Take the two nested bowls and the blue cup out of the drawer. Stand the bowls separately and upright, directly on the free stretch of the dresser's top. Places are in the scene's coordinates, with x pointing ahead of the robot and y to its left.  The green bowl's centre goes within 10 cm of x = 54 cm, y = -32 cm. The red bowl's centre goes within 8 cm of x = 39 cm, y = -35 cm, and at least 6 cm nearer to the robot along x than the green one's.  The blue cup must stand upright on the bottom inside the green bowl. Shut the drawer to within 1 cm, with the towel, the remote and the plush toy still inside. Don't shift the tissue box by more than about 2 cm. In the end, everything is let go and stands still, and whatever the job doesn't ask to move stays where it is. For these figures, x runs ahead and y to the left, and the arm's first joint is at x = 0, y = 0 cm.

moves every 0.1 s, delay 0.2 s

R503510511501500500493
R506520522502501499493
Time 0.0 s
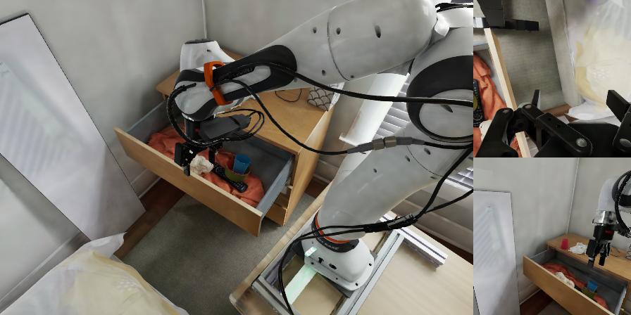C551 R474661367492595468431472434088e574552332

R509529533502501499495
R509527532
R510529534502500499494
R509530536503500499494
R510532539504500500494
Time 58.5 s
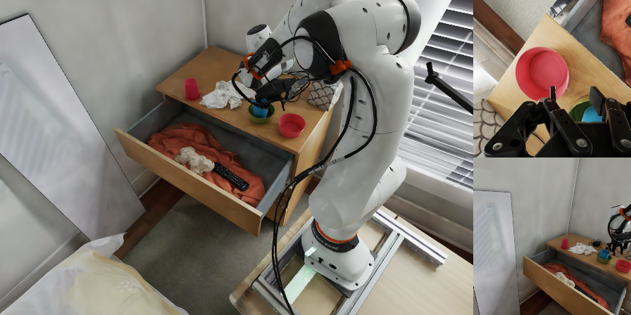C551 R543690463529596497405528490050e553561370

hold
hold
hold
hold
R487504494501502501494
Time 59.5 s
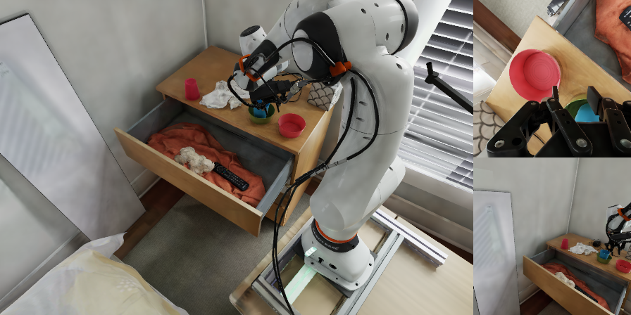C551 R535691460530595498405530496044e551561369

R462514478508506504500
R469511481506505504500
R467511480507505504495
R465511480507505504495
R461512478508506504500
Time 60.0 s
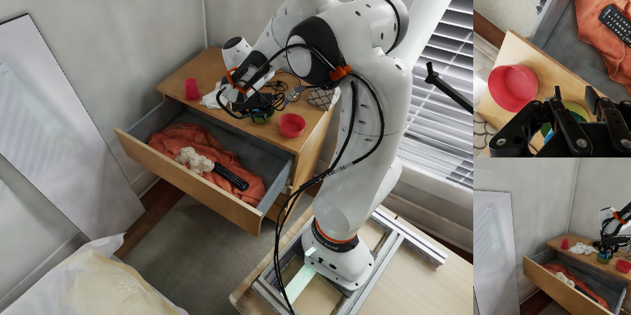C551 R523695453530595502405530505038e548561367

R467511480506505504500
R466512480506505504495
R465513480507505504495
R461515479508506504500
R468514482506505504500
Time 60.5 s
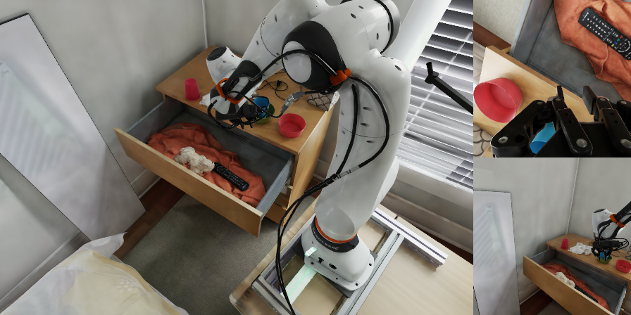C551 R510697447529595508405528515029e545561365

R465516481506505504495
R464517482506506504495
R459519480506506503500
R466518484505505503500
R463518484505505503495
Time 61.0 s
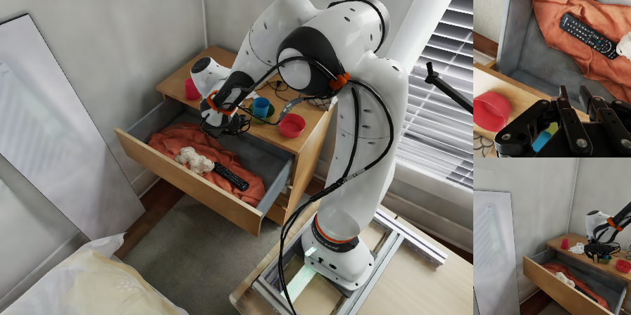C551 R498699439528595513406525524024e541562363

R461518486506505503495
R456519485507506503500
R462517488505505503500
R460518486505505503495
R459519486505506503495
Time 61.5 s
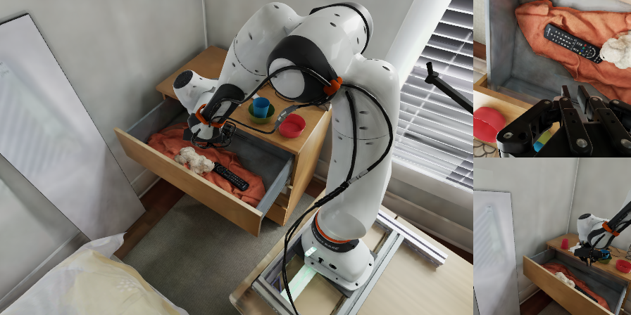C551 R485702432528594518408521533019e536564361

R456519484506506503500
R464518487505505503500
R462518485505505502495
R461519485505506502495
R457519483506507502500
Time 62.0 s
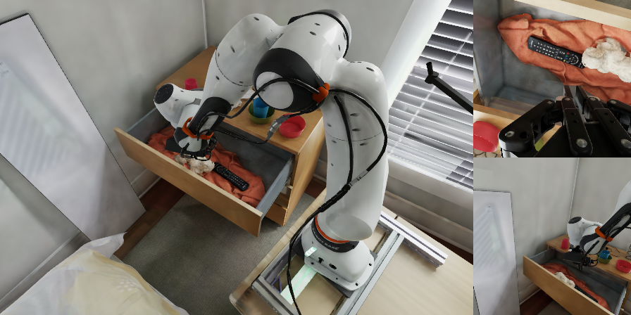C551 R472706426527593523410516541012e529567360

R465517486504505501500
R465519484504506500494
R464520483505506500494
R459522482506508500495
R466520485504506500500
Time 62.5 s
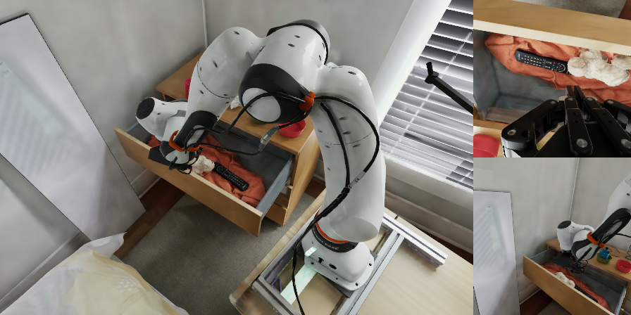C551 R459709420527592528413511548002e521571358

R468527484503505500500
R470533484503504500500
R470539483503505500490
R473547482502504500498
R477553483
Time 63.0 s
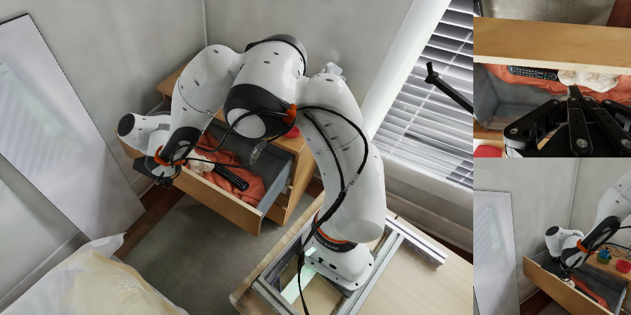C551 R448715413528591532416507555002e513578355

R481555484
R488558492
R492560498
R493548501497500502500
R500536510497500502500
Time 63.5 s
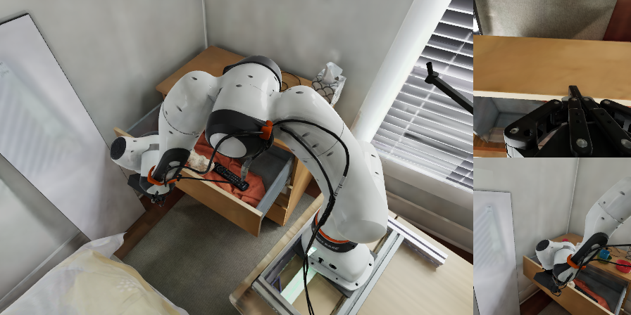C551 R443730408531589533418507557000e504588354

R505523520497500502500
R506514521497500503500
R506509519497499503500
R505509514497498503500
R505509511497497502500
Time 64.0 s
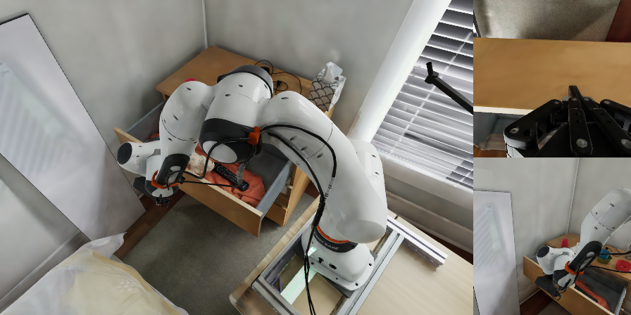C551 R445736414531589533419507558000e501594357

R506510509497497502500
R507510508496497502500
R511511512496497502500
R515510518496497501500
R522510528497497501500
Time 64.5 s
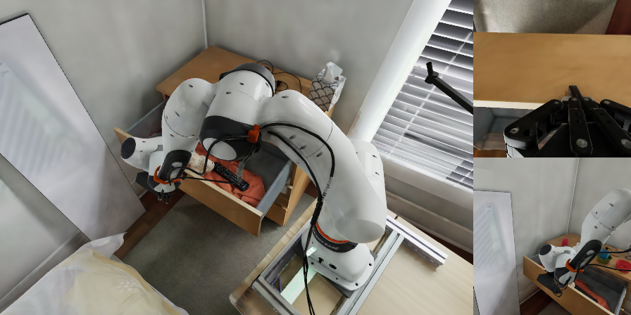C551 R446736417531589533419506558000e502594358

R528510536497498501500
R534509544497498501500
R538509549497498501500
R536508544497498501500
R536508544498497501500
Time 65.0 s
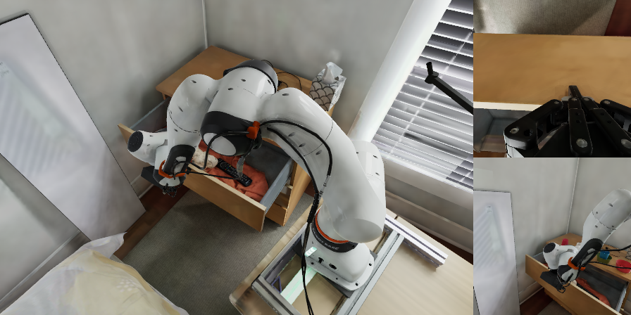C551 R451736426530590533419506558000e503593362

R535507542498497500500
R534507541497497500500
R527508531497497501500
R528508533497497501500
R529509535498497501500
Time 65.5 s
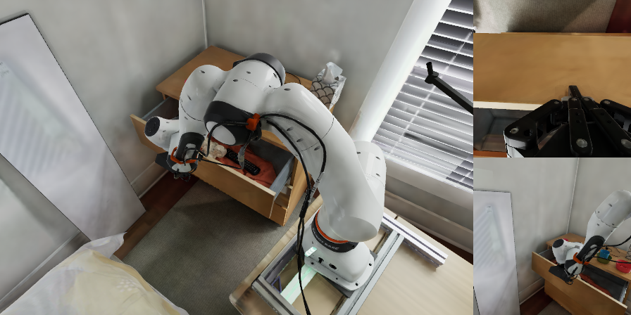C551 R462736441531589533419507558000e506593368

R531509539498497501500
R527509533498497501500
R530509536498497501500
R531509540498497501500
R533509543498497501500
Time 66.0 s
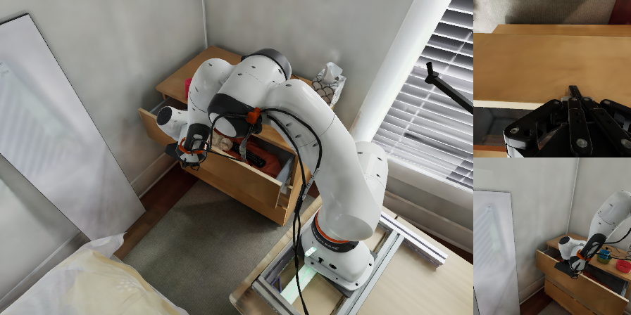C551 R469736452530590532419506558000e509594373

R528509536498497501500
R529509539
R529509542
R527510542
R524510538
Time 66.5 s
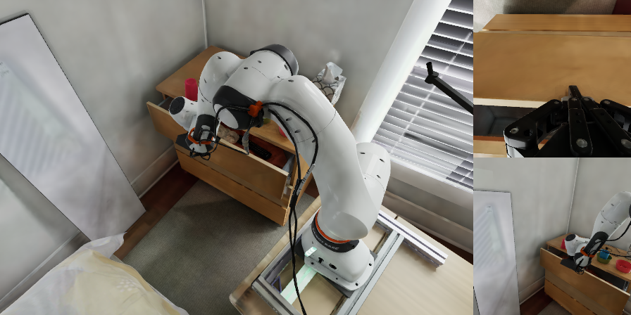C551 R478735464530590532419507558000e512594379

R522510536
R519510531
R515511527
R512511522
R509512518
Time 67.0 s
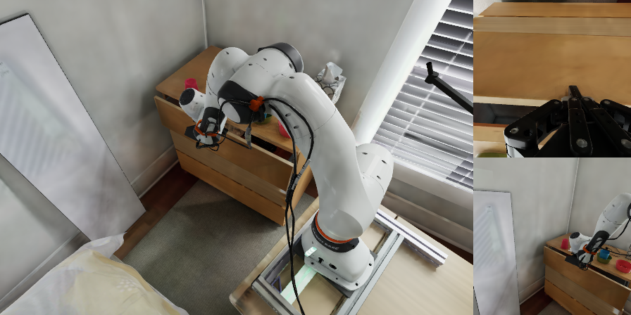C551 R486734474531590532419507558000e515596383

R507512516499498502500
R507511515499498502500
R507511515499498502500
R507511516498498502500
R508511516498498502500
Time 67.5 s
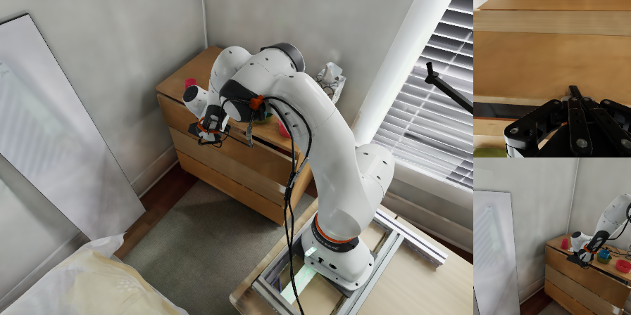C551 R488734478531589532419508558000e516597385

R507511515498498502500
R505511513498498502500
R504511510498498502500
R503511508498498502500
R502511507498498502500
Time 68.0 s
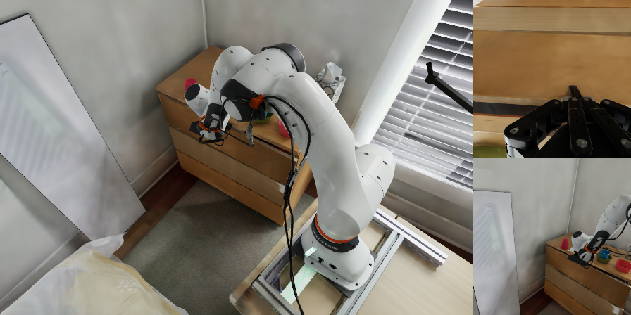C551 R489734480531589532419508558000e516598386

R502511507498498502500
R502511506499498502500
R502509506
R502507504
R501504502
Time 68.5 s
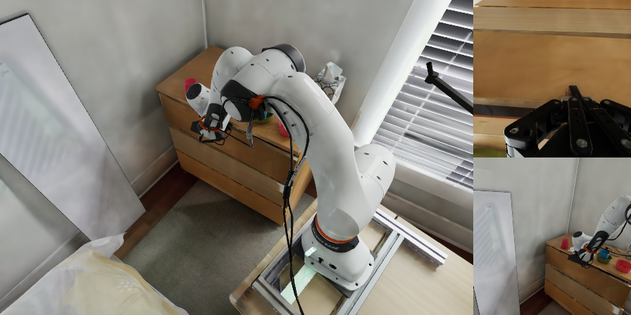C551 R490736481530590532418507556000e516599387

hold
hold
hold
R494490489500500501514
R488481479500500501507
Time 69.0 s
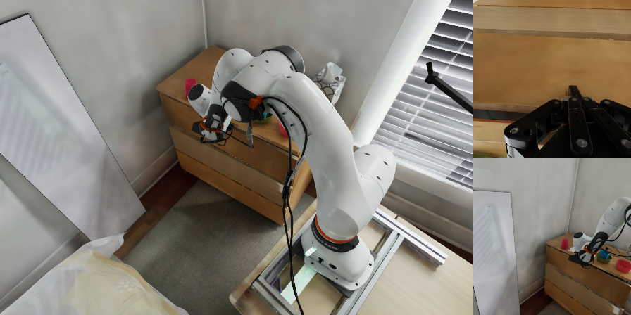C551 R490738482529590532417507556000e516599387

R491466469500501500517
R496452459499501500508
R512439454499502499524
R528431452499502499515
R530445458498503499527
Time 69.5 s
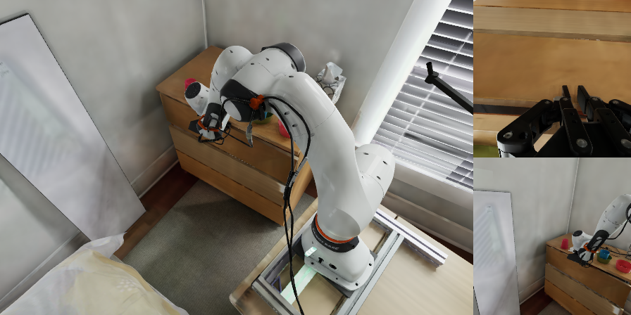C551 R486730479527590534416505554019e517594384

R536444457498502498519
R539444456497501498511
R542439455498501497516
R532451459498500498514
R533448457497500498512
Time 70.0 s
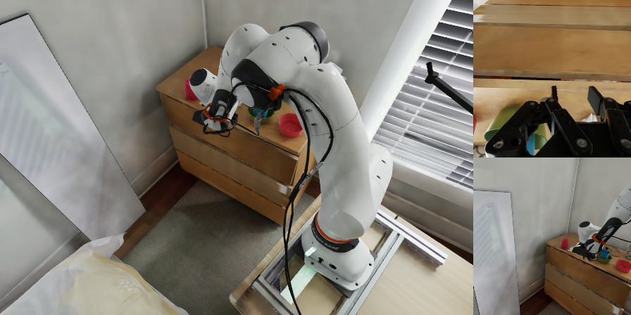C551 R496712473527590533417504556049e525578375

R534446455497500498517
R539440454498500498514
R541434454498499498526
R532449458498499499516
R532450457498499499514
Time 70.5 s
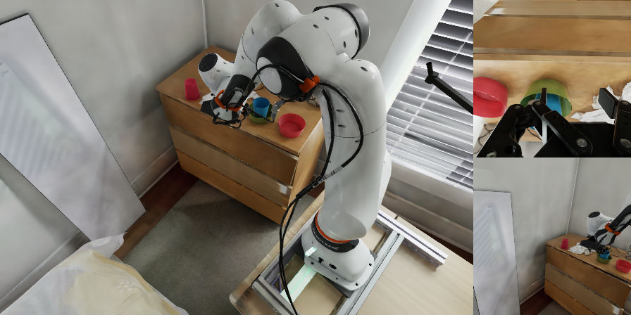C551 R507693467529590533418505557075e538565366

R523467463498499499507
R515480468
R509490474
R506496478
R505498481498499498500
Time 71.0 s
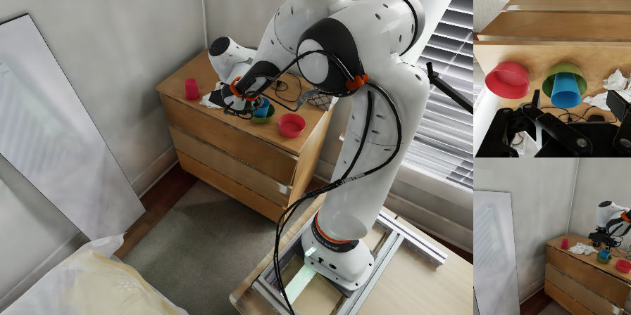C551 R514681461527591533418504557088e551557359

R504498482
R503497485
R502496489
R502496494
R502497498
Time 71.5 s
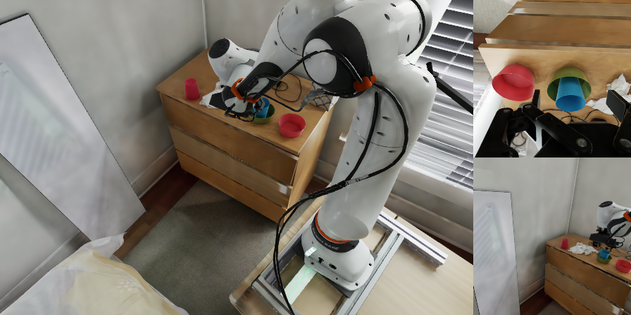C551 R515681457529591531417507555088e553556357

hold
R500501502
R499502502
R498502502
R498502502
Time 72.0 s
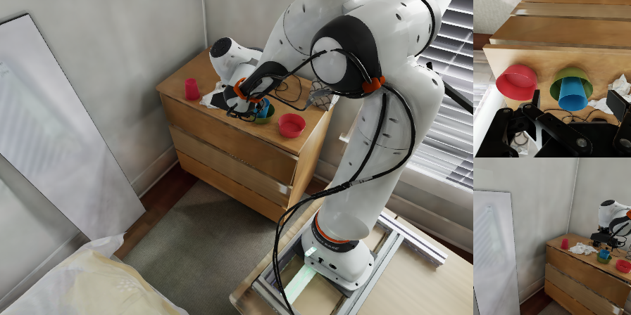C551 R515680456528591531417507556088e555555356

R498502502
R498502502
R498502502
R499502502
R499502502
R499501503
R498500503
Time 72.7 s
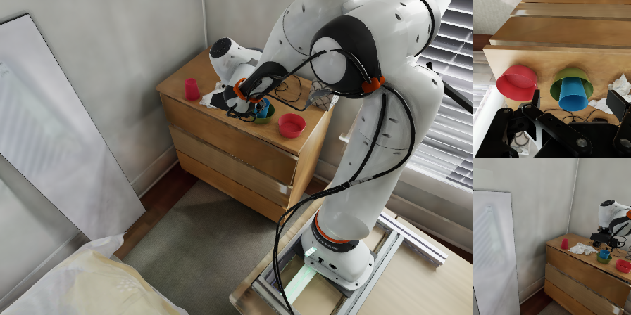C551 R515680456528591531418507556088e555555356

R498499503
R498499503
R498499502
hold
hold
